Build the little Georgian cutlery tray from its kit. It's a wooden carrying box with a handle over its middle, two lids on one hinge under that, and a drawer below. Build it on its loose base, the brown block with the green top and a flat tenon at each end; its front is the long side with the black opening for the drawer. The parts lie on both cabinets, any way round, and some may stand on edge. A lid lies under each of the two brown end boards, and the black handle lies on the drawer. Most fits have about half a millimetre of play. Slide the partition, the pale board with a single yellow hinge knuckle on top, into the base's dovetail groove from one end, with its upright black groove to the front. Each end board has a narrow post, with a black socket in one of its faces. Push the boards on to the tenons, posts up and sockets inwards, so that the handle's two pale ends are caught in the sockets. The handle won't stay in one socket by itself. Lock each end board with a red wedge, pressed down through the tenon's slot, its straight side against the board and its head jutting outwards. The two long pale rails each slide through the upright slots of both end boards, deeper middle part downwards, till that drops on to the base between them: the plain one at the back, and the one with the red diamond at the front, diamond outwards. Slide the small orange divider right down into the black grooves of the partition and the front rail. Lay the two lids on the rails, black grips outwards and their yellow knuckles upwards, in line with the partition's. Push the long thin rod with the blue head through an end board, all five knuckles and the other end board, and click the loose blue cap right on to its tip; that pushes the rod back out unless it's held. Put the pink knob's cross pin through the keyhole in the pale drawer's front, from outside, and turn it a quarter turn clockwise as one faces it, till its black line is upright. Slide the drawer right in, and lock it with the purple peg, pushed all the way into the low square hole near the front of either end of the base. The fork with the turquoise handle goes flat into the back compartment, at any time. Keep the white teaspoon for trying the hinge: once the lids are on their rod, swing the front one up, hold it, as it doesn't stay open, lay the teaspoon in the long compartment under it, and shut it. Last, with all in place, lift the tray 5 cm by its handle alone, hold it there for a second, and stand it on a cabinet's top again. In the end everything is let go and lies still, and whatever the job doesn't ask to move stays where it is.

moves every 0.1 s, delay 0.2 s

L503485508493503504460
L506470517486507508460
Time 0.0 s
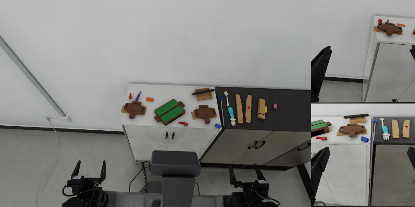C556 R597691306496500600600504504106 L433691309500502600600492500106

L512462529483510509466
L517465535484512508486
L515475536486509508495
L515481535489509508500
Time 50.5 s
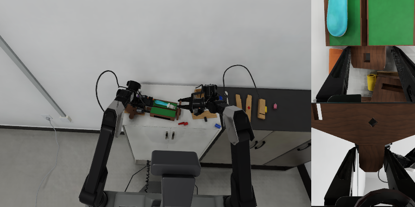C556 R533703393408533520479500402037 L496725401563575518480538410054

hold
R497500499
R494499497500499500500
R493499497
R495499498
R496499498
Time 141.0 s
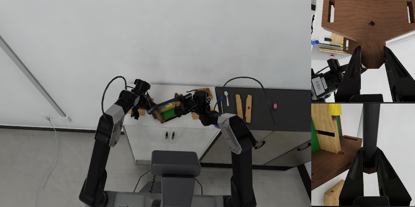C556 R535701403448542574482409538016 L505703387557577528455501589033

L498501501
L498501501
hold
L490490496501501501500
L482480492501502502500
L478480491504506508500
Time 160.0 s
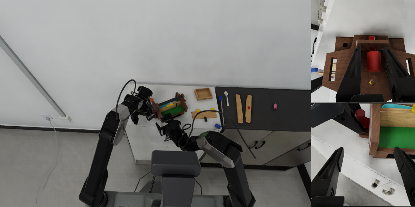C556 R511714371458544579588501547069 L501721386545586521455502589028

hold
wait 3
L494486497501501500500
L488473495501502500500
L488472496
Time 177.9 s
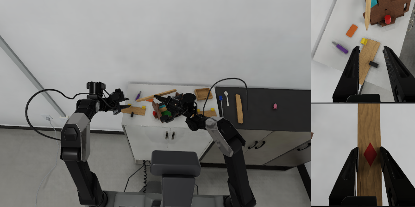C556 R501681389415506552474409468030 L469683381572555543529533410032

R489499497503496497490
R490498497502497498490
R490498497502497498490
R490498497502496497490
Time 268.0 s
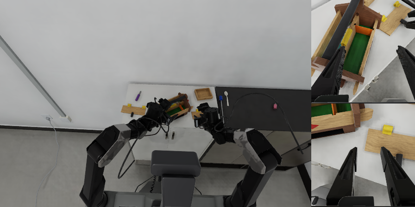C556 R562711378480560577597498526034 L525694376563544564571499430069

R519509500505506502500
R519512499504506501500
R517509500503505501500
R513508500503504501500
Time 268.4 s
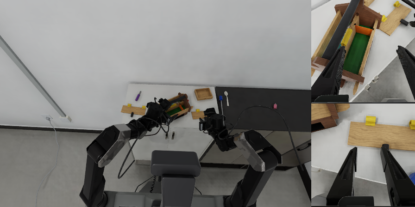C556 R569715377485555582598499518034 L525694376563544564571499430069

R511506501503503501500
R509505501502503501500
R509504500501503501500
R509503501502503501500
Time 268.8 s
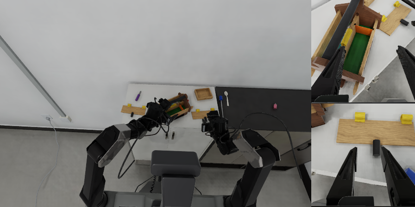C556 R574718376489552585599500513034 L525694376563544564571499430069

R509503501503503500500
R507503501
R504502500
R503500501
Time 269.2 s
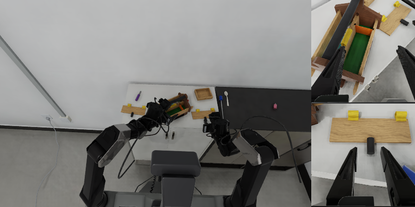C556 R577719376491550586599500510034 L525694376563544564571499430069

R502499502
R502498502
R502498502
R501498501
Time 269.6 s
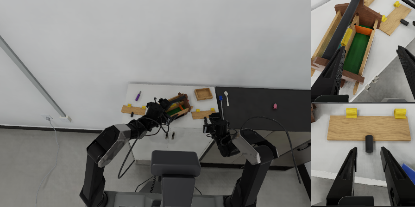C556 R577720376491550586600500510034 L525694376563544564571499430069

hold
hold
hold
R499506506
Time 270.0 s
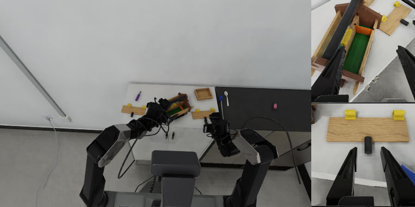C556 R578720376492550586600500509034 L525694376563544564571499430069

R499512510
R499516511
R499514510
R498510507
R498508506
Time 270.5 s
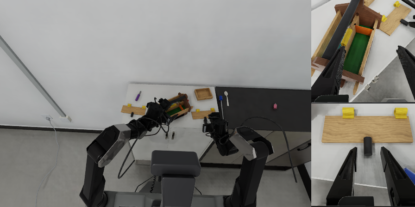C556 R578724379492550586600500509034 L525694376563544564571499430069

R499507506
R499506506
R499507506
R498507506
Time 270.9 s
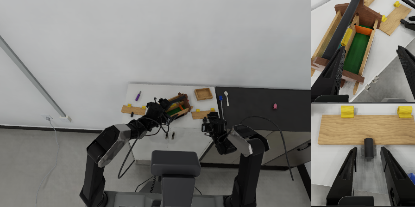C556 R577726381492550586600500509034 L525694376563544564571499430069

R499505505
R499503503500499501466
R499500502500499501466
R500500501500500500480
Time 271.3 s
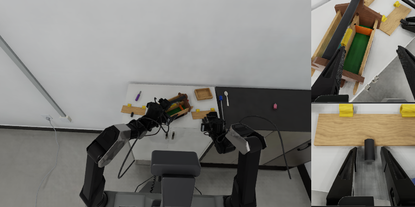C556 R577729382492550586600500509027 L525694376563544564571499430069

R500499501500500500488
R499499501501500500488
R499499501501500500488
hold
hold
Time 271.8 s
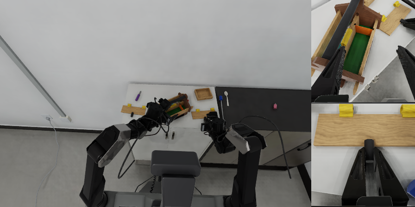C556 R577729383492550586600500509013 L525694376563544564571499430069

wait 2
R501489491 L486495501499497500500
R503479482499499500490 L472489503498495501500
R503469478 L462485504497493501500
R501472484 L470488505498494501500
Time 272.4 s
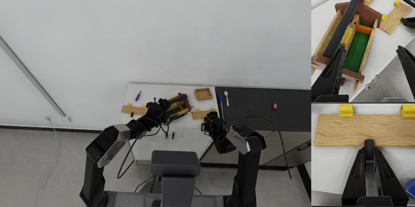C556 R578728381492551586600500509013 L523693376562545564572499431069

R491473487502497503490 L470496503498495501500
R482473485501494503490 L465501503497494502500
R476471483500492504490 L457504505497492503500
R482475489502495503490 L471500503499495501500
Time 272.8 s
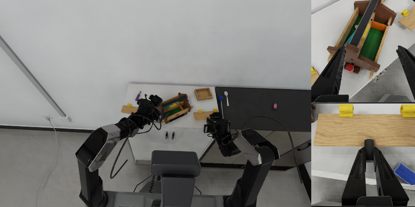C556 R577719375490552585599501511013 L511689377557547568577499436069

R479476492502494504490 L473507503498496501500
R473479491500492504490 L469514503498495502500
R467478489500490504490 L461517505498493502500
R476481493502493504490 L473512502498495501500
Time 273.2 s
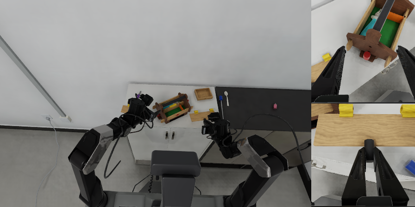C556 R570712370482552583598504519013 L499690379551550570581499442069

R473484494501493504490 L487504501
R468486493499491504490 L497500500
R460484492499488505490
R459488496499488506490
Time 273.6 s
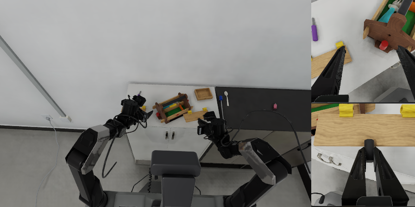C556 R560707368472552581596509528013 L491694380546552572584499446069

R461493499499489505490
R466498500499491504490
R473501499498493503490
R482505504499496502490
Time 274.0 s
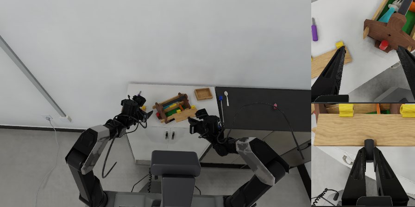C556 R546702367457549576590515541013 L491694380546552572584499446069

R489507509
R493509510
R495507509
R496505508
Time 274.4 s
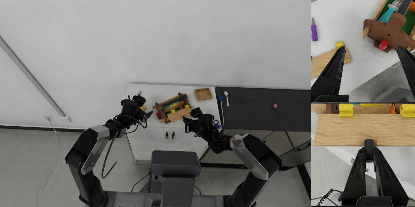C556 R540704369453549573588517545013 L491694380546552572584499446069

R496505507
R497504507
R498504507500499500490
R498504507
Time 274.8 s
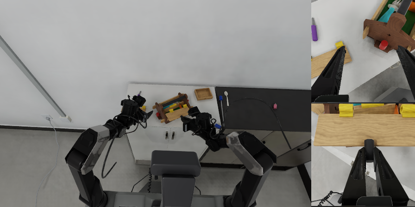C556 R538706371452549573587518545013 L491694380546552572584499446069

R499502505
R500501503
hold
hold
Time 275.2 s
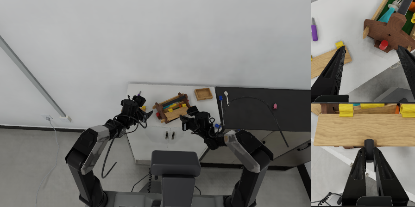C556 R538707373452550572587518546013 L491694380546552572584499446069

hold
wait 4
R501501502
R501502505
R502503506
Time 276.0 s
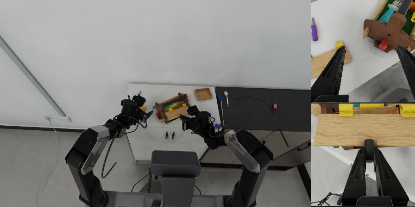C556 R538707374452549572587518546013 L491694380546552572584499446069

R502504507
R501505504502500497490
R499506502504500494490
R498507500504501493490
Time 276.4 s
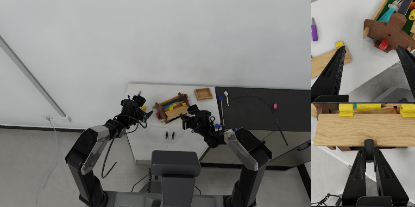C556 R538708376452549572587517547013 L491694380546552572584499446069

R498508500503501493490
R497506500503500493490
R496505501504500493490
R495505503502500496490
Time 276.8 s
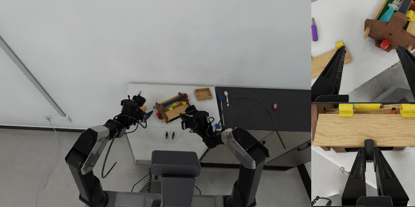C556 R538710377456549575588507547013 L491694380546552572584499446069

R494504505
R495502504
R496502504
R496502505
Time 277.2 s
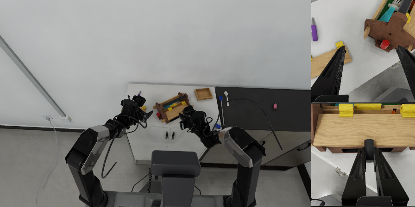C556 R537711378459550576588501547013 L491694380546552572584499446069

R495502506
R496503504
R496504503
R497504501
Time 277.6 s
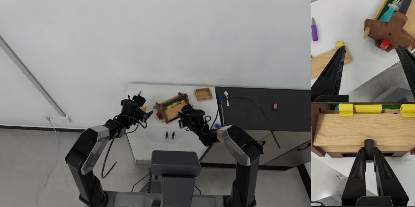C556 R536711381459550577588501547013 L491694380546552572584499446069

R498503500
R499502499
R498501499
R498501498
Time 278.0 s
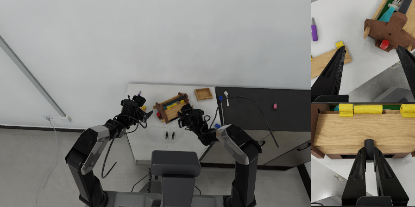C556 R536712381459550576588501547013 L491694380546552572584499446069

R498501498
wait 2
R500501499 L489510502499495501465
R501501500500499499490 L479521503498490501465
R501500500 L472530503497487501477
R501501499 L480524502498491501495
L480525502498491501500
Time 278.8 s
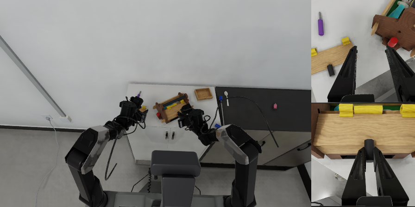C556 R536712381459550576588501547013 L487697381542552574587499452039

R501501500500499500490 L476525503498488501500
R500501500 L472530503497487501500
L482522501498492501500
R501501500500499500515 L481522502498491501500
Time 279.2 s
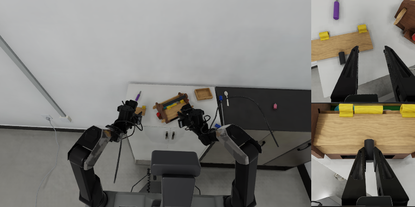C556 R536712382458550576588501548013 L477707382528554579594499467034

R501501500500499500515 L477525503498489501500
R501501499500500499513 L472530503498487501500
L480523501497491501500
R506492491499501501500 L492511500498496501500
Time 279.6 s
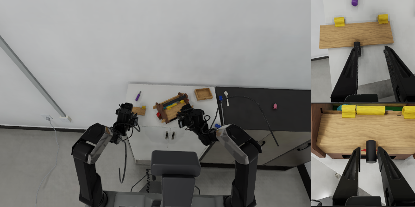C556 R535712381457549576587501549026 L469715384517556581598499480034

R510482483499502502500 L498501500
R506478489498507507500
R500478499498512513500
R494487503497513514512
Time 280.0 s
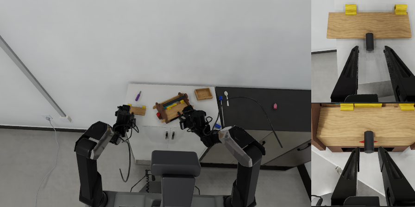C556 R537712378458551575588502548027 L465720384512558581599500485034

R492493504496512513512
R491494505495512513507
R492495506495512513500
R492495506496512513500
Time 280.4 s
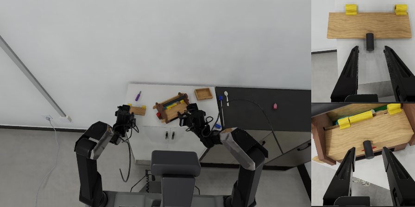C556 R538706379464547581593524527038 L465720384512558581599500486034

R492495506495512513500
R491495505495512513500
R491494506496512513500
R491494506496512513500
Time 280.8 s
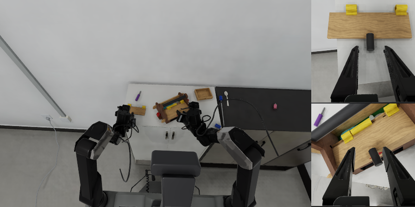C556 R536704382470547583590543508039 L465720384512558581599500486034

R492495506495513513500
R492495505495513513500
R491495505495512513500
R491495505495512513500
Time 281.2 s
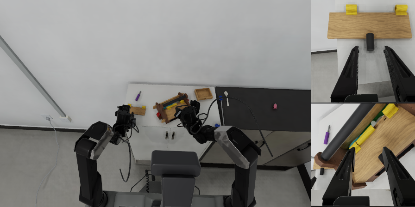C556 R534702384478547585579560488039 L465720384512558581599500486034

R492494506495512513500
R491494506496512513500
R492494506496513513500
R493497503497507508500
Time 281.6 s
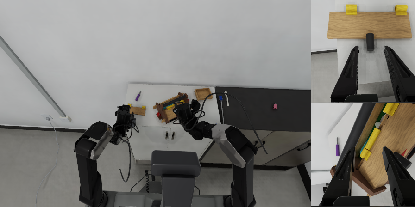C556 R532700387484549586562573470039 L465720384511558581599500486034

R494498503497506507500
R495497503497508509500
R494496503497507508500
R493496503497508508500
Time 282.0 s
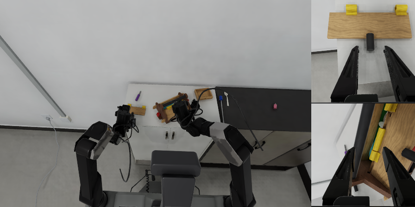C556 R531699388488551585546579459039 L465720384511558581599500486034

R494496504497510510500
R494497504497507508500
R496499502498503503500
R497499501
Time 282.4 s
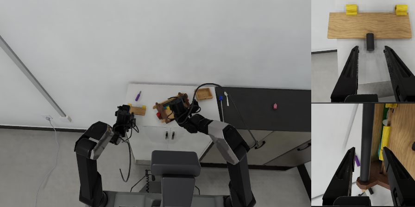C556 R529697390492553584529582451039 L465720384511558581599500486034

R498500500
hold
hold
R499499499
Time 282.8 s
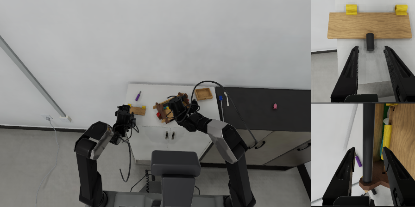C556 R529697390493554584527582449039 L465720384511558581599500486034

R498499499
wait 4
R500504506
R500506511
R500508514
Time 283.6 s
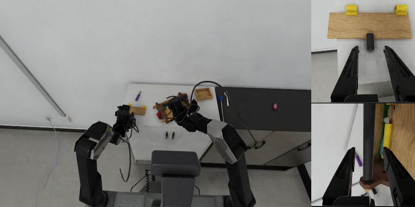C556 R528697390493554584527582449039 L465720384511558581599500486034

R501509513
R502506510
R502506508
R502504508
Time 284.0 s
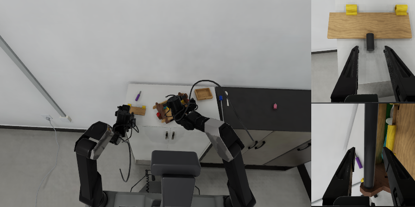C556 R527699394492554584528582449039 L465720384511558581599500486034

R502505509
R502505510
R502504508
R503503505501500500461
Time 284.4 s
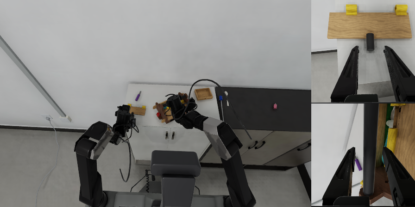C556 R527701396492555583528582449039 L465720384511558581599500486034

R503501503501500500461
R503500502500501500475
R503499503500501500484
R502500502500500500484
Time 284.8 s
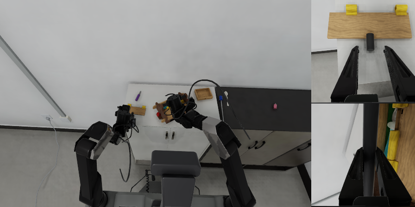C556 R527702397492554584528582450017 L465720384511558581599500486034

R502500502500500501484
R503500501
R502499502
R501499502
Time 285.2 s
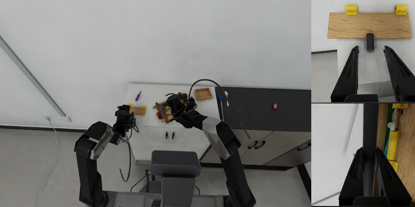C556 R527702397492554584528582450017 L465720384511558581599500486034

R502500501
R502501500
hold
hold
hold
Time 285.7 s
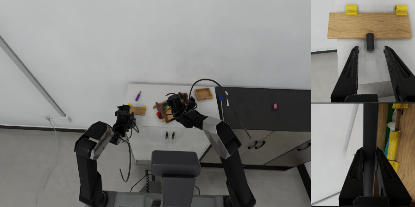C556 R527702398492554584527582450017 L465720384511558581599500486034

R499490500500499500490
R497481499500498501490
R497484496500491501490
R496485494502483502490
R497485492503480503490
R498484492503481503490
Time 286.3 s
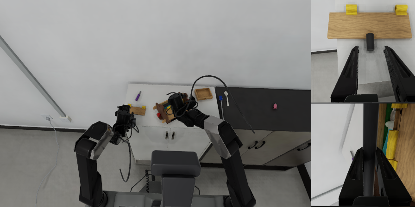C556 R527702397486557581534580450017 L465720384511558581599500486034

R498485492503481503490
R497485492503481503490
R497485492502481503490
R497486492502480503490
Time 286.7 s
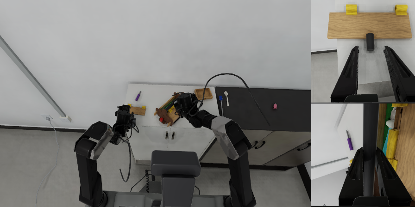C556 R527702393464558573545580460017 L465720384511558581599500486034

R497486493503480503490
R497486494503481503490
R497486494503481503490
R496486494502480503490
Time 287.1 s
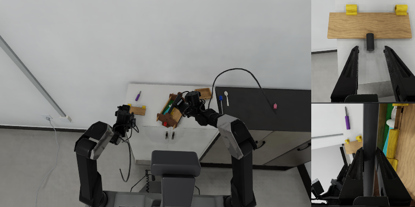C556 R526702390445558560554580473017 L465720384511558581599500486034

R496486494502480503490
R495486495503481503490
R495487495503480503490
R495488495503480503490
